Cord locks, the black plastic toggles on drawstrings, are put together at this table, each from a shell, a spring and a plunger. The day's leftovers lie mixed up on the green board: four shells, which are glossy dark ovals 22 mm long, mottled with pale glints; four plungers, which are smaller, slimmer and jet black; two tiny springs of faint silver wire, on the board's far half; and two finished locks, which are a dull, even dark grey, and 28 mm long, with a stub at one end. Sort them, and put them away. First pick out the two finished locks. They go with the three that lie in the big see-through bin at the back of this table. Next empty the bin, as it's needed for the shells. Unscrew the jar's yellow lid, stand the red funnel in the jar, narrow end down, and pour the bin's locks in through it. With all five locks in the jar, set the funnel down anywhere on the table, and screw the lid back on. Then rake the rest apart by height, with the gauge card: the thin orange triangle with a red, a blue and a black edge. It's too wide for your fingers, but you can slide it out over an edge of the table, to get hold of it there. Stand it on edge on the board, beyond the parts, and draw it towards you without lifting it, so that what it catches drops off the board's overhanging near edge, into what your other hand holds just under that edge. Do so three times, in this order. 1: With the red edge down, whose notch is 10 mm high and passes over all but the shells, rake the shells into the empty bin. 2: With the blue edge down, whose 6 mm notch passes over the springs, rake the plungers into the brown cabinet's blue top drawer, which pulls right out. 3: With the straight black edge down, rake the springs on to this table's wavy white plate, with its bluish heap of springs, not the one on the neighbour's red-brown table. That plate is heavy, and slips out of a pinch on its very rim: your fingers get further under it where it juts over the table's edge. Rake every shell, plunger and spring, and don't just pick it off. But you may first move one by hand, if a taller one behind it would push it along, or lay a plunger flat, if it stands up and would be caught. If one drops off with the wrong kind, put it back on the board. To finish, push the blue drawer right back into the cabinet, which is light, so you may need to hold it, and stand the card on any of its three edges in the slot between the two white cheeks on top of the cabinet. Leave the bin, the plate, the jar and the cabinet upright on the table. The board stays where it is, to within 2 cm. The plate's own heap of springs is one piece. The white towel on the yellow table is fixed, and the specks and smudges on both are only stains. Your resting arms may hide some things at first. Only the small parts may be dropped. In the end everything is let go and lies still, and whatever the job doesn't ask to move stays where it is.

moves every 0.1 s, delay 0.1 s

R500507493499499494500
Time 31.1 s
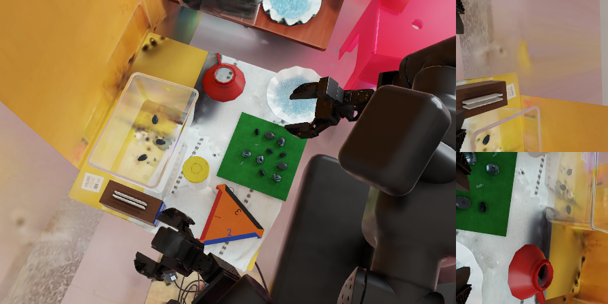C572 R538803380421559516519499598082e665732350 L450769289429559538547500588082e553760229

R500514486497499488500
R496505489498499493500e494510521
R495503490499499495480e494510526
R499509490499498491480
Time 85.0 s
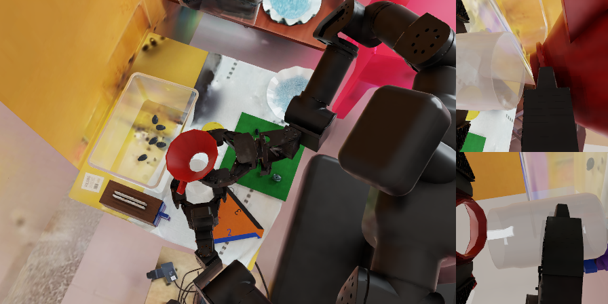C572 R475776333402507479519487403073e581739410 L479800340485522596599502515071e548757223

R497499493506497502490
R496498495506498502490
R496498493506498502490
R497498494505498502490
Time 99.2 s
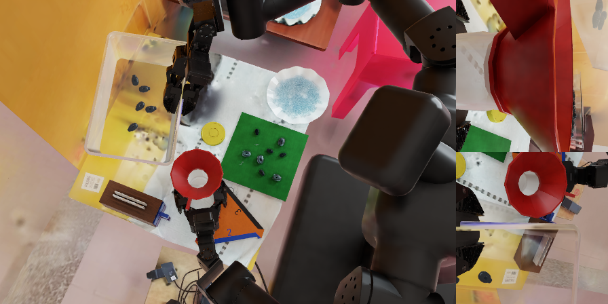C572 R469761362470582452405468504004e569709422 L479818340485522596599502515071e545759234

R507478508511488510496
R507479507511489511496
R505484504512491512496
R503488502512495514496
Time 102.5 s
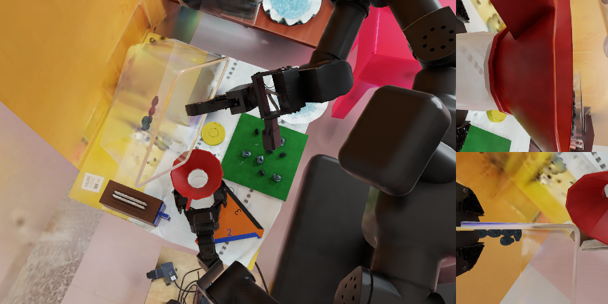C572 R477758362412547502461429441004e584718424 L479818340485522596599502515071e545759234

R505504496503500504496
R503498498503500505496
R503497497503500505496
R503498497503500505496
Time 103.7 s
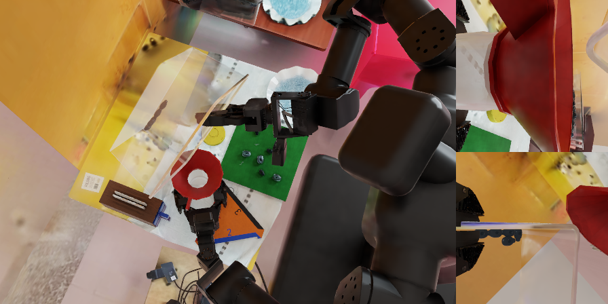C572 R482759358404528508475433430004e585728419 L479818340485522596599502515071e545759234

R503498497502500504496
R503497497502500504496
R503497497503500505496
R503497497503500505496
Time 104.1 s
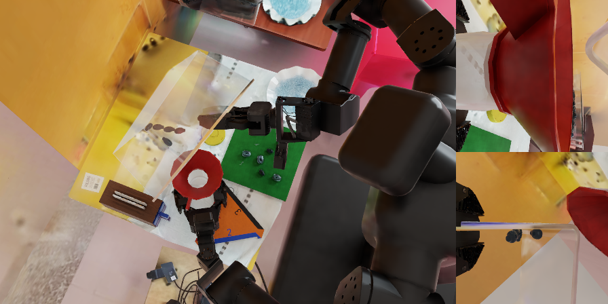C572 R484758357403521509479435427004e586731418 L479818340485522596599502515071e545759234

R503498497502500505496
R503497497502500505496
R504498497503500505496
R504497497503500505496
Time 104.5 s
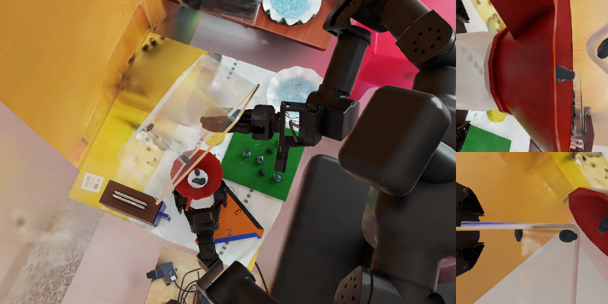C572 R485758356402514510483437424004e586733416 L479818340485522596599502515071e545759234

R503498497503500504496
R503497497502500504496
R503497497502500505496
R503497497503500505496
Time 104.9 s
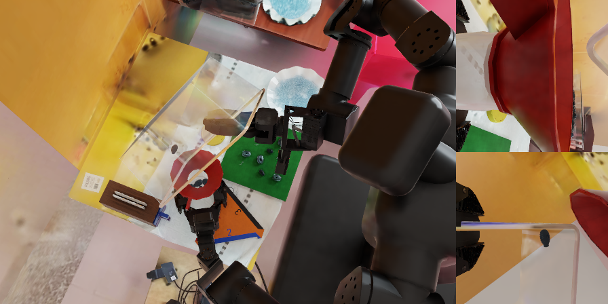C572 R487758355401508510487440421004e587735415 L479818340485522596599502515071e545759234

R503498498503501505496
R501497499501501503496
R500497500
R499496501
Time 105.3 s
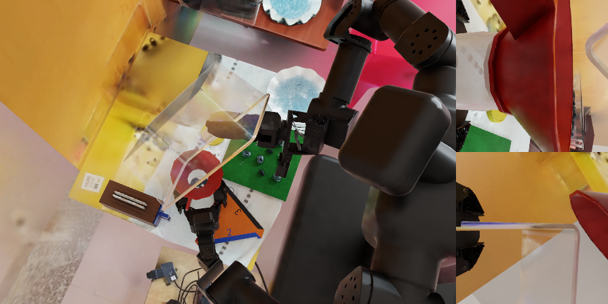C572 R488758354401504511489443419004e587737413 L479818340485522596599502515071e545759234

R499496501
R499496501
R499496501
R499496501
R499496501
R499497500
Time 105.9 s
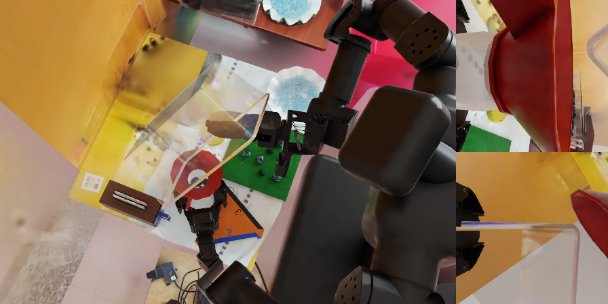C572 R488758354401503511489442419004e587737413 L479818340485522596599502515071e545759234

hold
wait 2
R494499504495500494496
R489498509489500487496
R487492510488499487496
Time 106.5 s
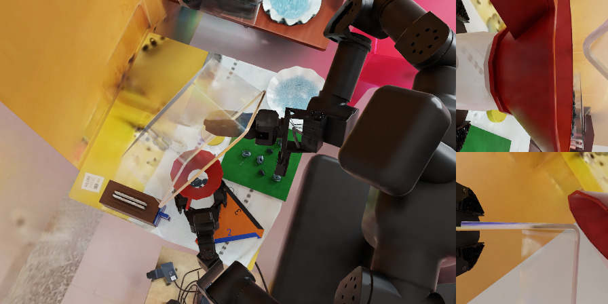C572 R486759356401512512483439423004e586735415 L479818340485522596599502515071e545759234

R487491507488498487496
R487491508489499487496
R486488508489500488496
R487488507488500487496
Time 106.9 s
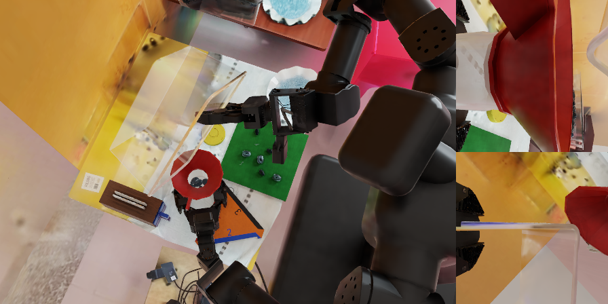C572 R481759360407536507468431435004e585725421 L479818340485522596599502515071e545759234

R487488507488499487496
R487486507489499488496
R487485508489500489496e501482508
R487486508489500489496e501485506
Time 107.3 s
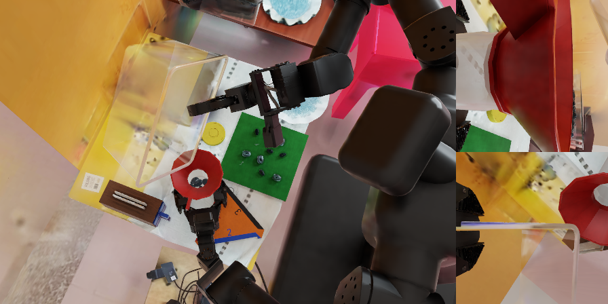C572 R478758362418558498452430448004e584715425 L479818340485522596599502515071e545759234

R486487509489500488496
R487487510489500488496
R487485510489501488496
R489485509490501487496
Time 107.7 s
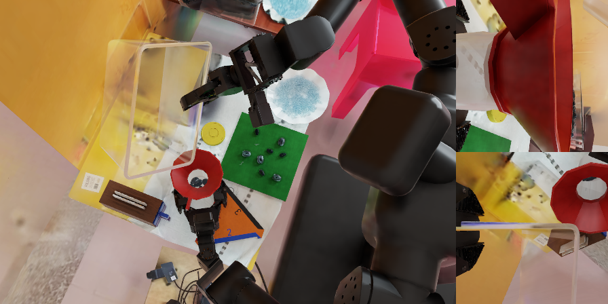C572 R475756364433573486437434460004e583709427 L479818340485522596599502515071e545759234

R490485507489501487496
R492487505489500487496
R494491505489500487496
R495495504488501487496
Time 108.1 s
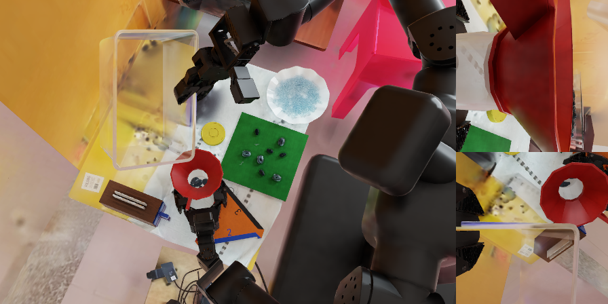C572 R474753365450582473423444470004e579706427 L479818340485522596599502515071e545759234

R496497504488502486497
R496502508488504487496
R496506511488506488496
R497514517488510489496
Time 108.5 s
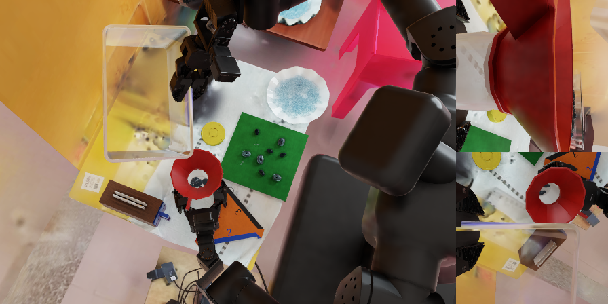C572 R473753367466585459412456483004e575707425 L479818340485522596599502515071e545759234

R497518519488513491496e503513498
R497520522489514491496e505514498
R497519520488514491496
R497520520488514492496
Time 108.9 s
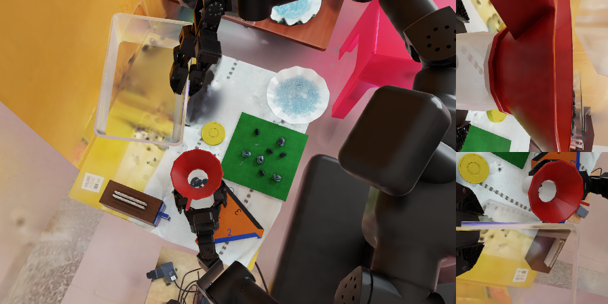C572 R472761374470582451405468506004e575711424 L479818340485522596599502515071e545759234

R497522521489514492497
R498528518490512492497
R498532514492510494496
R499530511493508495496
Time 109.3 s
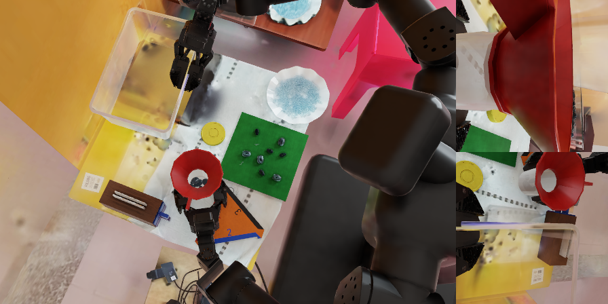C572 R471771382469578445406482528004e576715423 L479818340485522596599502515071e545759234

R500530507495504497496
R499532503497502499496
R500536501498502498497
R501527501
